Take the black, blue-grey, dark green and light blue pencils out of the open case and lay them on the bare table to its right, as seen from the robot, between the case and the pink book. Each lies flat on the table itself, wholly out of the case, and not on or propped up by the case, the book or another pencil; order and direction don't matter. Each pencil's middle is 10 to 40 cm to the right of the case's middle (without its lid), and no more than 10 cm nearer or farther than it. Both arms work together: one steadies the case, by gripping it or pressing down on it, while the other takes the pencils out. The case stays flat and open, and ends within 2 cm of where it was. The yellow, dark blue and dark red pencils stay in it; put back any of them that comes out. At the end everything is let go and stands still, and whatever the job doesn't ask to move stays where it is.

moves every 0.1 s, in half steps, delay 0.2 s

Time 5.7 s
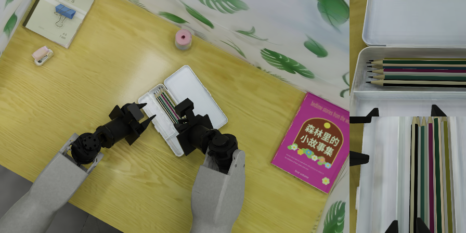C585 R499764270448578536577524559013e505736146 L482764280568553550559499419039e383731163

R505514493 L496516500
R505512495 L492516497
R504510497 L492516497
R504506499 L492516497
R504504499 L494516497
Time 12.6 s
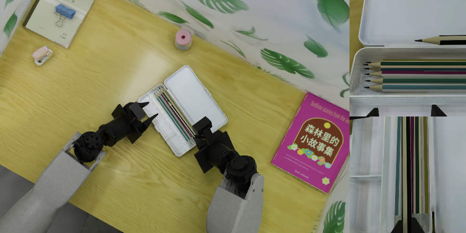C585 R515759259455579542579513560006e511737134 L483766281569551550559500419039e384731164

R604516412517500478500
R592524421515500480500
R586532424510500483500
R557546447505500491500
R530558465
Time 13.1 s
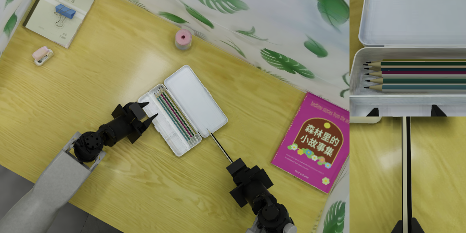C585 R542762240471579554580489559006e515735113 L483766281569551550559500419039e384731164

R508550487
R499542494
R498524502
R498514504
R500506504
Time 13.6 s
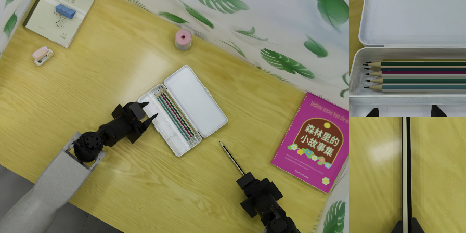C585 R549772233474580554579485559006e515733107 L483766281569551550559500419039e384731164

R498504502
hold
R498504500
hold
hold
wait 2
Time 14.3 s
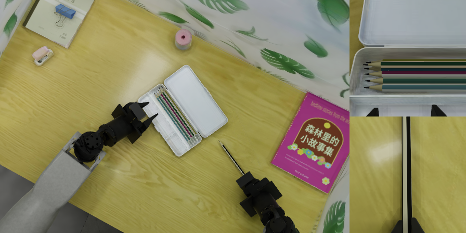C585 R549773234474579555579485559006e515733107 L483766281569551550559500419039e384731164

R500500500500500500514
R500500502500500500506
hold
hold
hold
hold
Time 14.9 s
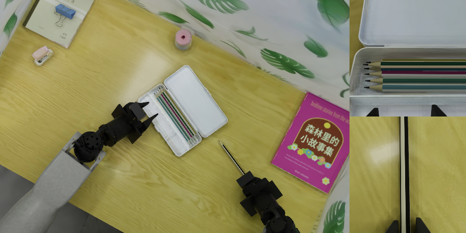C585 R549773234474579555579485559012e515733108 L483766281569551550559500419039e384731164

hold
R500484500
R504470500
R482454518
R461444537500500500500
R427444566498500504500
R415446582497500506500
R406458591
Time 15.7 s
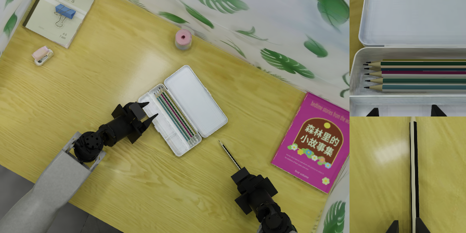C585 R543767238472580553580488559012e514734111 L483766281569551550559500419039e384731164

R408470591500500504500
R410486590
R408498591
R410504590
R411506586500500504500
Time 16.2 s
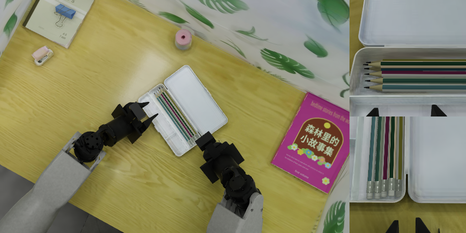C585 R519760258469580551579492560012e508736128 L483766281569551550559500419039e384731164

R440512559
R469516538
R497524510e510502499
R513528492e524504483
R520526486
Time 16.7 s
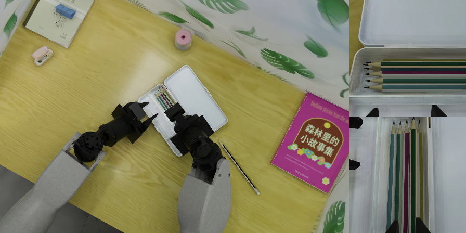C585 R502763274468579551580493560012e500736141 L483766281569552550559500419039e384731164

R515518490
R509506495
R506500499
R506500499
R506500499
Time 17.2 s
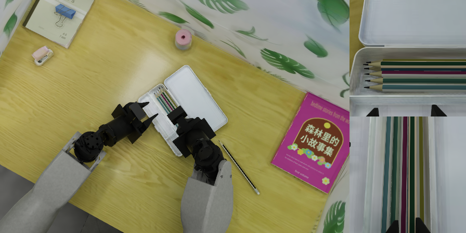C585 R503767272468580551579493560012e502736139 L483766281569552550559500419039e384731164

R506500499
R506498501
R504498500
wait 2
R504502500
R506504499
R506506497
R506506497
R504506497e515502494
R502504496e515502494
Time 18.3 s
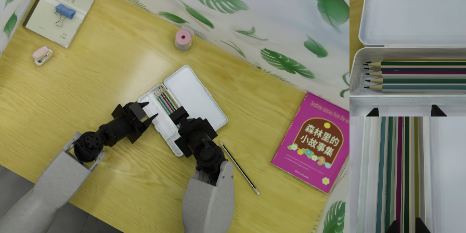C585 R505767272469580551580493560012e503736138 L483766281569552550559500419039e384731164

R504504497
hold
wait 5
R500508496
R499512492
R501514492
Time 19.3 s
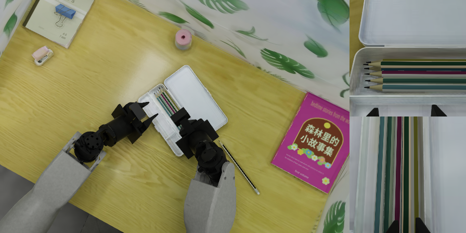C585 R506768272469580551580493560012e504736137 L483766281569552550559500419039e384731164

R503514492
R502508496
hold
hold
hold
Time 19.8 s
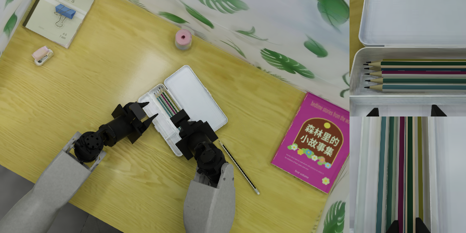C585 R505770271469580551580493560012e504736137 L483766281569552550559500419039e384731164

R500500498500500500488
R500500498500500500488
hold
hold
hold
R500492502500500500508
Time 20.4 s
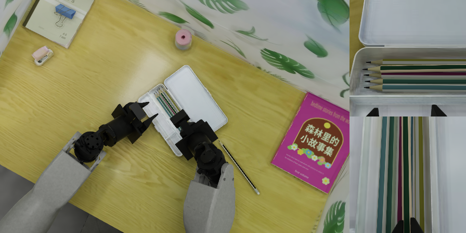C585 R505770271468580551580493560005e504736136 L483766281569552550559500419039e384731164

R500482504
R498470502
R494460499
R494460499
R490464499
R496478501
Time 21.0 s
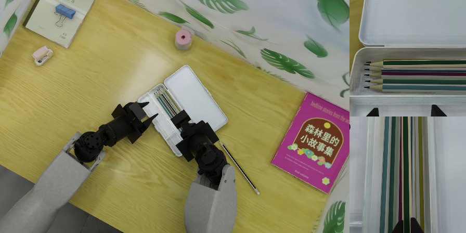C585 R505767269468580550580494560005e505736136 L483766281569552550559500419039e384731164

R500490504
R500496504
R498496502
R498496502
R498496502
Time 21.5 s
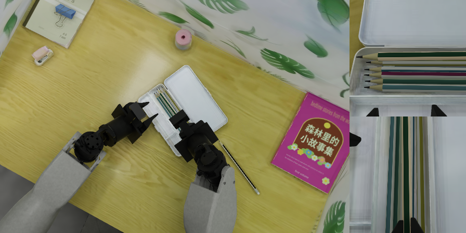C585 R504763269468580551580494560005e506736136 L483766281569552550559500419039e384731164

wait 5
R516496488
R533494476502500498500
R568486454
R597486435502502496500
R612494423503502494500
R615502420503502492500e531494431
R609510417e526492433
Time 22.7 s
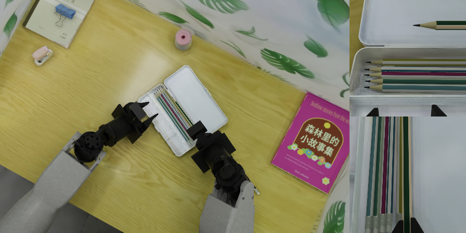C585 R519759261470579553580491559005e512737129 L483766281569552550559500419039e384731164

R607514417502500496500
R598522426
R593532429500500496500
R565544450
R536556466
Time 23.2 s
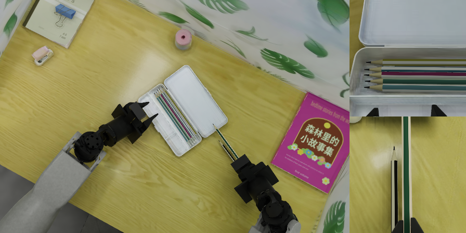C585 R543760244473579555580486558005e519735115 L483766281569552550559500419039e384731164

R508552485
R497540494
R496522501
R498512504
R498504504
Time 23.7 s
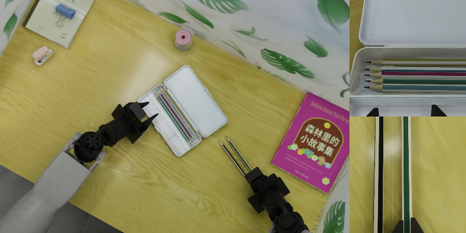C585 R554771236475580554580486558005e521734109 L483766281569552550559500419039e384731164

hold
hold
hold
R498502502502500500514
R500502502502500500506
hold
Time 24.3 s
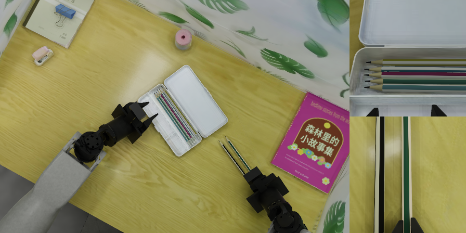C585 R553772237474580555580486559007e521734109 L483766281569552550559500419039e384731164

hold
hold
hold
hold
R502486500
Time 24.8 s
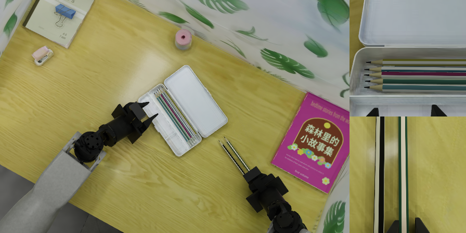C585 R553772237474579555580485559011e520734110 L483766281569552550559500419039e384731164

R504472499
R483458510496500503500
R461450521493500509500
R430454544488498519500
R410460555483498524500
R403462567481498526500
R401466568480500528500
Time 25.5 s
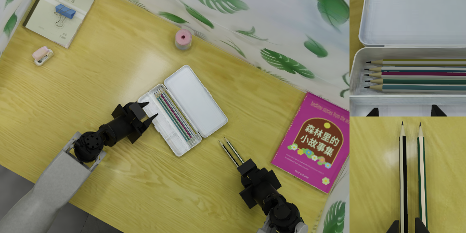C585 R543764241466580549580498559011e521735115 L483766281569552550559500419039e384731164

R407480571485500520500
R406492573493500511500
R400502572495500507500e439502571
R396508572495500507500e429498570
R403512567495502509500
